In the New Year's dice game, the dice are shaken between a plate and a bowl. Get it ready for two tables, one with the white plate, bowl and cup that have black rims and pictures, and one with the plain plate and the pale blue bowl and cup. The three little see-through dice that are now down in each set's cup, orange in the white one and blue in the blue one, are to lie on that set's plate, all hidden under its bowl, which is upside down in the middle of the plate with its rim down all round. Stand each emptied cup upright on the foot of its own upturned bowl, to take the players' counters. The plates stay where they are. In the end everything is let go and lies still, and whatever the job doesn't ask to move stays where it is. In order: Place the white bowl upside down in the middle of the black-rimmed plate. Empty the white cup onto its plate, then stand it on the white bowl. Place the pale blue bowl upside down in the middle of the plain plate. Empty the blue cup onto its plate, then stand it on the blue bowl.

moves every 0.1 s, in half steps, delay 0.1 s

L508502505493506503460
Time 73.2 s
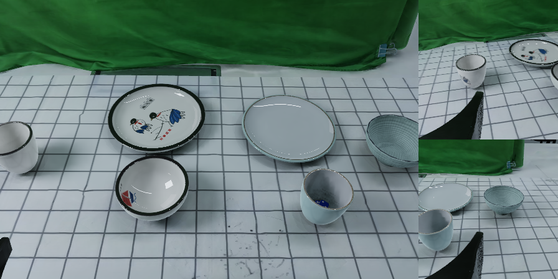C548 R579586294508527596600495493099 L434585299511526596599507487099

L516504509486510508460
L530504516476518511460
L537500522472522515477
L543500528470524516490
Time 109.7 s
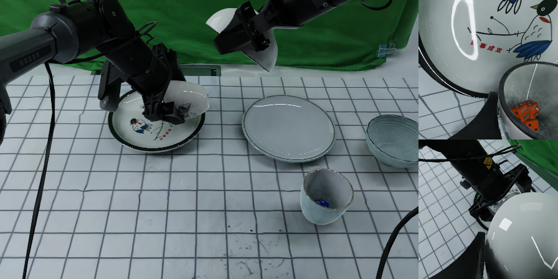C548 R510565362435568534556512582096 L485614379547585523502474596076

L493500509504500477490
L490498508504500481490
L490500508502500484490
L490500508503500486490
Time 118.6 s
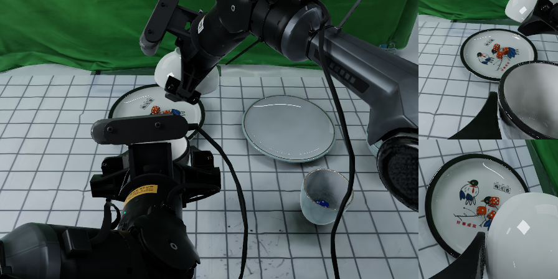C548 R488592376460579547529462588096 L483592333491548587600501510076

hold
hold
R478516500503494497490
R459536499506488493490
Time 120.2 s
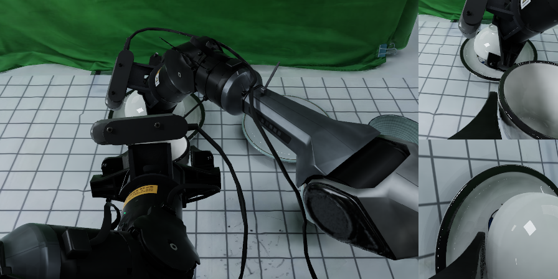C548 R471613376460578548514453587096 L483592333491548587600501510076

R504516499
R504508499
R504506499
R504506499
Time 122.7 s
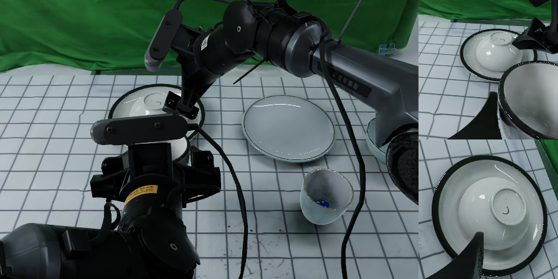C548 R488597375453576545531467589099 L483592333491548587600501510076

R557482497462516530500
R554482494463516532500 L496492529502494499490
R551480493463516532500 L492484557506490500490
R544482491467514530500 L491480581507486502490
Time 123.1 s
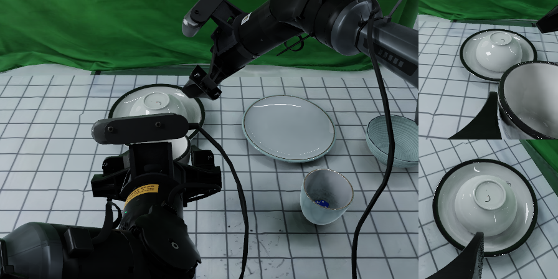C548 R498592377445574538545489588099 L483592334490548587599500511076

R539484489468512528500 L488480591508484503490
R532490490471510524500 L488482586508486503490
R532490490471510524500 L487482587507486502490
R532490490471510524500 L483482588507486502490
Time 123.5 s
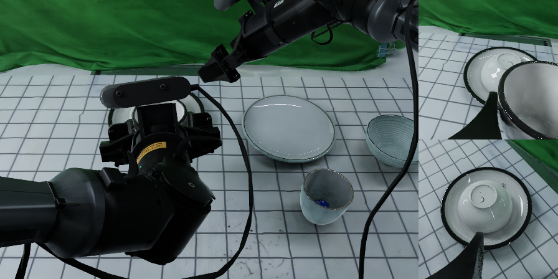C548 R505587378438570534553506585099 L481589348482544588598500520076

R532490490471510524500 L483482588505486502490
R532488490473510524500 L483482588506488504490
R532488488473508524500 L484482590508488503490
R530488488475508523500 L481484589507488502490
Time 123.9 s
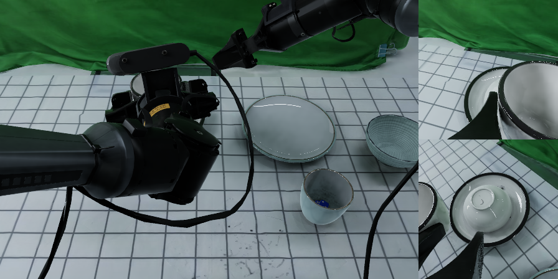C548 R511584378432566531557522579099 L478587362474540588596500528076

R517494489481504518500 L487488561504492500490
R511498489484502515500 L486490553504494500490
R506500489485502512500 L487492550504494500490
R508502488485500512500 L490492551504494500490
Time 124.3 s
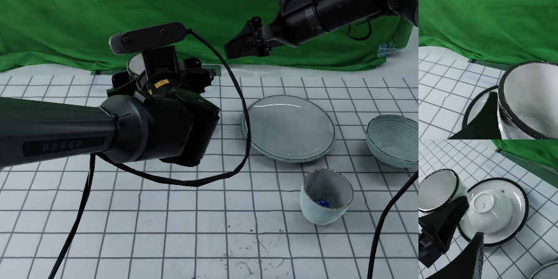C548 R514581378428562531559532574099 L475587372468538587594500534076

R508502488485500510500 L490492547505496502490
R506504489487500510500 L490492540
R503504490488500507500 L493492526
R499506492491498505500 L495496521502498499490
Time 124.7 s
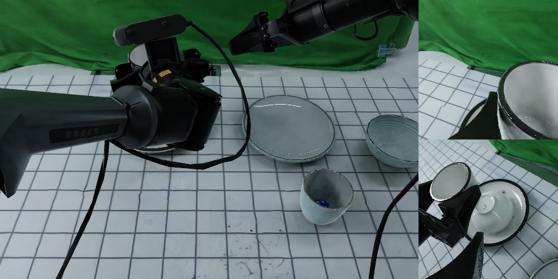C548 R516581378427561530560536572099 L474587378466536587593500537076

R498506490491498505500 L498502518
R498506490493498505500 L498504518
R498506490493496505500 L494506517
R499506492494496502500 L495506519504500499490
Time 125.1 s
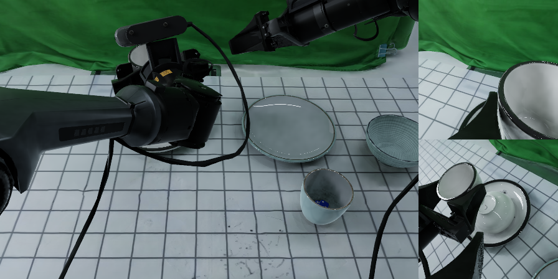C548 R516580378426560529559538571099 L474589380465536586593501537076

R499506496 L496502519
R499506498 L499498515
R499504503 L500494511
R499504503 L501492508
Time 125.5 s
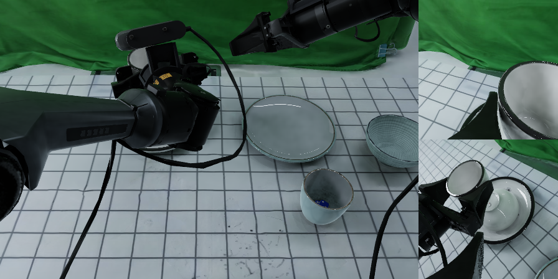C548 R516580377425560527558540571099 L473591381464535587593502538076

R499504503 L501490508
L501492508
L502496506
hold
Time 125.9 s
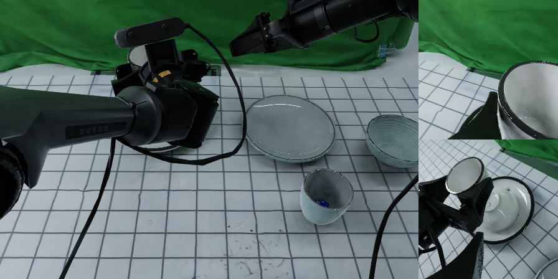C548 R516581377425560527558540571099 L473590382465535587593500538076

hold
hold
hold
R516508492501500491460 L506506500
R530516484500500483460 L511512500
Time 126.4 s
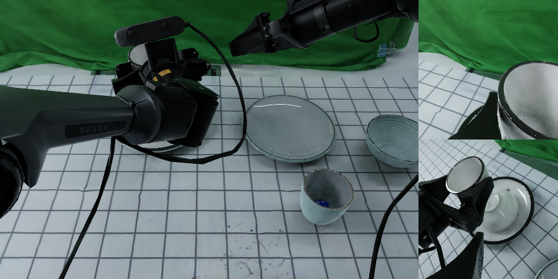C548 R516581377425561527558540571091 L473590382465535587593500537076

R551528472500500468460 L513518501
R565532464501500459477 L509524501
R575532460503498454490 L507524497
R578532459503498452500 L505524496
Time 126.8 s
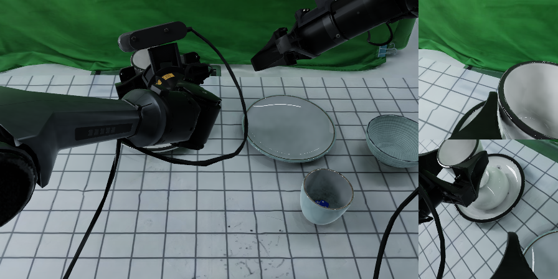C548 R523586372435572525562531572043 L474593383465535587593499538076

R583534459503498452500 L505516496
R583534459505500451500 L504510494
R584532461505500451500 L502506495
R584530463505500451500 L502506493
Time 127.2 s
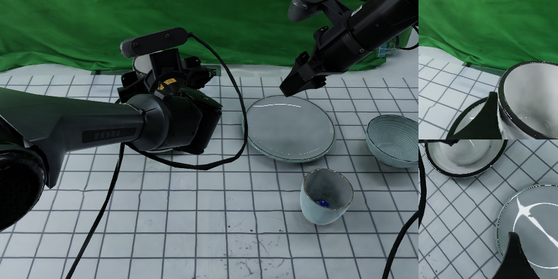C548 R535591364455586523566515574042 L474594383465535587593498538076

R557518476504498466500 L502506493
R554518475505498468500 L502506493
R559520470505496464500 L502504495
R547514477505498470500 L500504496
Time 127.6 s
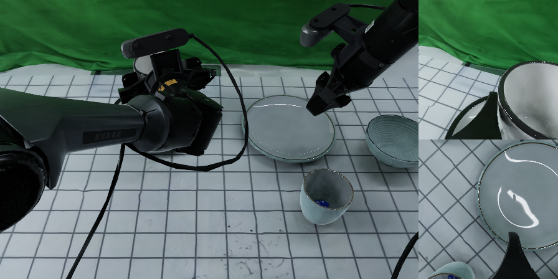C548 R546595359473594523566501575042 L475595383465535587593499537076

R554516475504496466500 L499502496501498502524
R562520472505496464500 L497500499503498501524
R549514477505496470500 L497500499502498499519
R555516476505496468500
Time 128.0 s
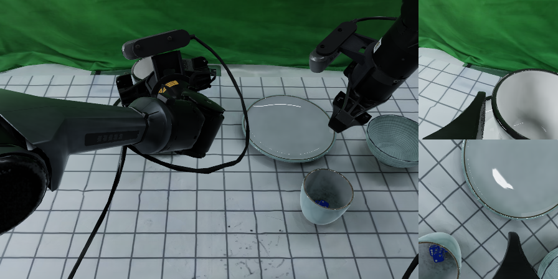C548 R554599354490597522564489576042 L475594383464533587592499538096

R562516472505496464500 L500506500
R549512477504496471500 L500506500
R555512476505494468500 L511496474
R561514474505494464500 L520488447
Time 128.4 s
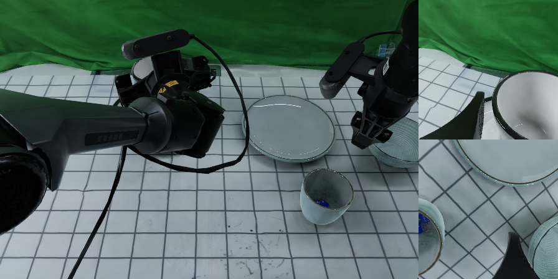C548 R563602350506597522559479578042 L475594382464533587592499538098

R558514473504494466500 L527476427
R551512478504494471500 L529464420
R534504487505494481500 L519466439
R517498495506496489500 L521482449498502488500
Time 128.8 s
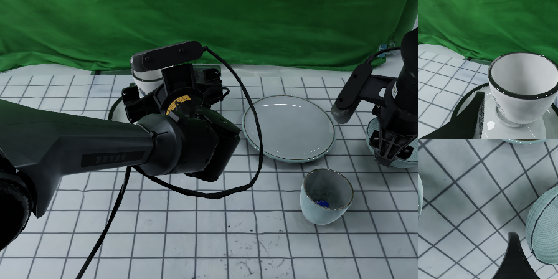C548 R572605345521595522553470579042 L480592372465533588593500537098

R504494500504496494500 L526494451492504479500
R501494502505498496500 L533510459488510468500
R499494503 L543520468484514459500
R501494502 L547530477483516455500
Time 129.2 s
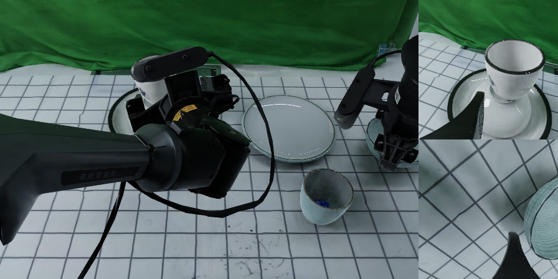C548 R573605345524594523552468579042 L484591364471540587594492535098

R501496502 L548532479480516454500
L548530481480518454500
L547528482480516454500
L547528484480516454500
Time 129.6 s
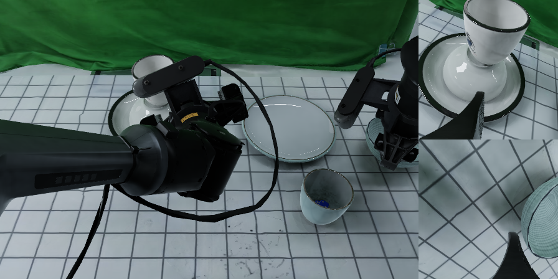C548 R573604345525594525551466579042 L492598361490553584592474528098

L545526484480514454500
L543524483478514455500
L541520484480512459500
L532510490486510469500
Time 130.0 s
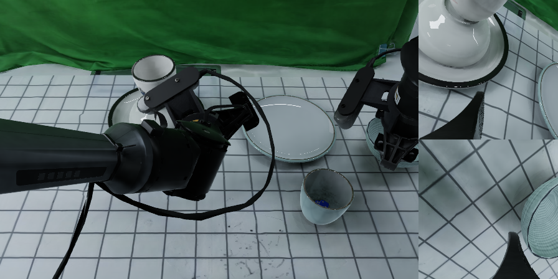C548 R573604345525594525551466579042 L499604358509563577586456525098

L527506492487508473500
L522502491489508476500
L521500494489508478500
L519498495492508479500
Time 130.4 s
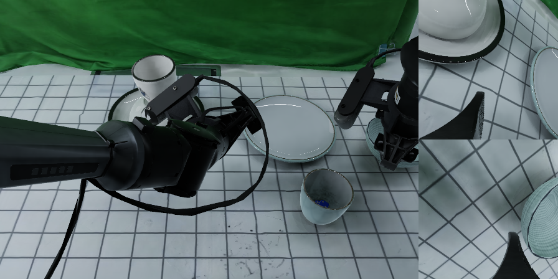C548 R573604345525594525551466579042 L503607356520567572580447527098

L516496496494506485500
L514496497495506487500
L516496496493506488500
L515496494492506486500
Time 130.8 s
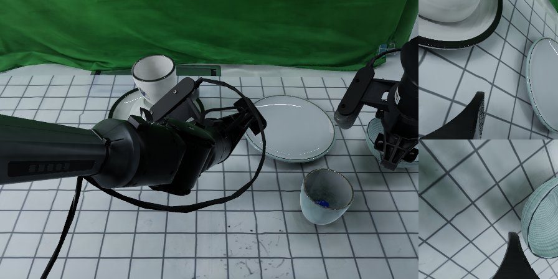C548 R573604345525594525551466579042 L506608355527568569577442527098

L511496496495504487500
L506494500496502491500
L503492501498502494500
L501492502
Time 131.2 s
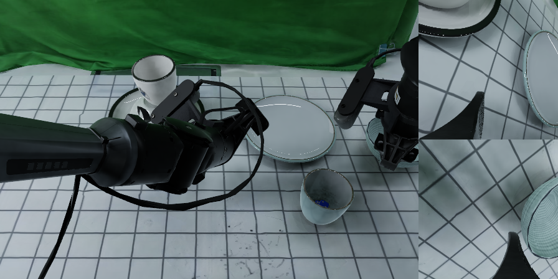C548 R573604345525594525551466579042 L508608354531568566574439528098

L501492502
L501492502
L503492501
L502492499
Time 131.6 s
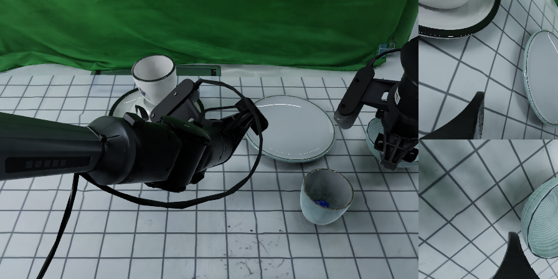C548 R573604345525594525551466579042 L508608354532568566574439527098

L500494500
L500496500
hold
hold
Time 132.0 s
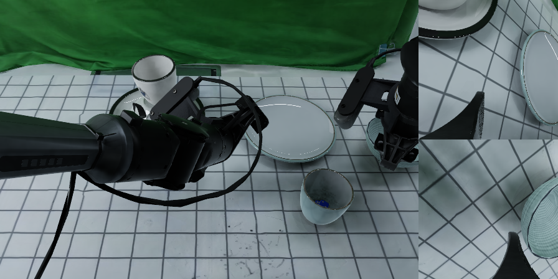C548 R573604345525594525551466579042 L508607354532568566574439527098

hold
R505522502
R513542506
R516552509
R519556510
R519552510
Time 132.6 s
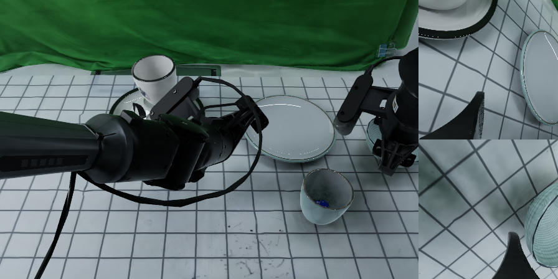C548 R574609346524594526550465579042 L508607354532568566574439527098

R517548511
R514534508
R508522503
R506514500496502501460
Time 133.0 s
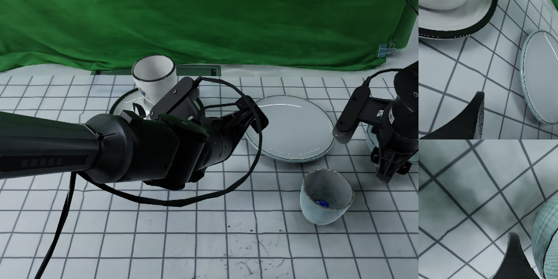C548 R576614347524594526550465579042 L508607354532568566574439527098

R506510498496502501460
R506510498496502500473
R504510499496502500493
R504508499498502501494
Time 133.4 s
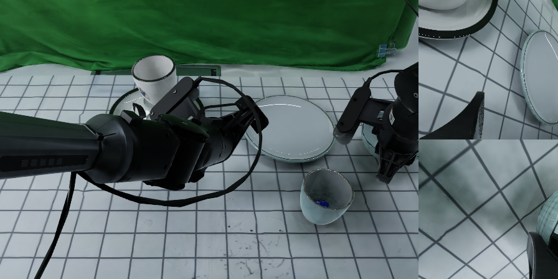C548 R576615347524594526551465579007 L508607354532568566574439527098

R504508499498502501494
R503506497497500499494
R499482496501502502494 L507494502496502491500
R494458496 L514486503493506481500
R477452496515504511494 L520480503487510471500
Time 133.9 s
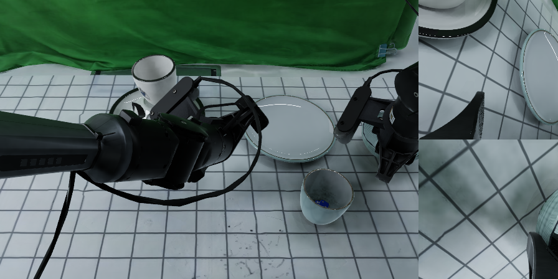C548 R576615347524594525551466579007 L508607354534568565573437527098

R461448498529506519494 L527476502484512463500
R446450504542506525494 L531472503480514460500
R437456509548508529494 L533468502480516459500
R433458509547508533494 L533464502479516457500
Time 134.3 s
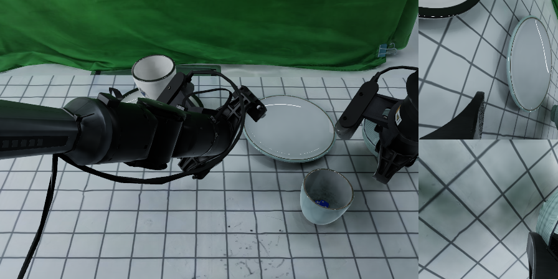C548 R572611345517593533558463572007 L511605354550566556561427531098

R435456508547506533494 L532464500478518459500
R438454507546504536494 L532466498478518461500
R438452507546502536494 L530470499477518462500
R440452506543498539494 L529476497475520464500
